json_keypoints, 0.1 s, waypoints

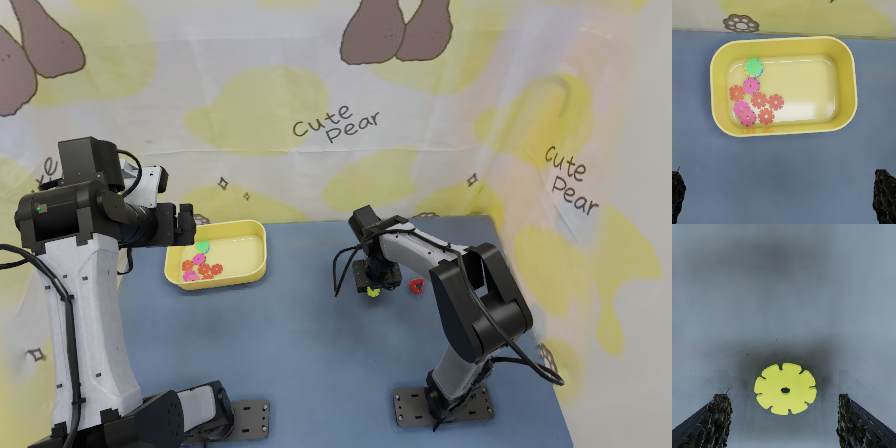R 268 -118 28, 4 1 -100, 11 -99 -1, 53. L 275 273 312, 49 0 -87, 1 -100 1, 94. Camera -89 -5 841, 56 -4 -83, -7 -100 0
{"right": {"points": [263.9, -120.1, 147.5, 264.3, -81.9, 28.0, 272.4, -154.7, 27.2]}, "left": {"points": [216.7, 273.5, 417.0, 275.3, 216.1, 312.5, 274.7, 330.1, 311.7]}}

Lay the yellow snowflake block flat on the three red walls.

{"right": {"points": [266.7, -119.6, 136.1, 264.0, -83.0, 16.2, 272.0, -155.0, 15.9]}, "left": {"points": [216.6, 273.5, 417.1, 275.2, 216.0, 312.7, 274.6, 330.0, 311.8]}}
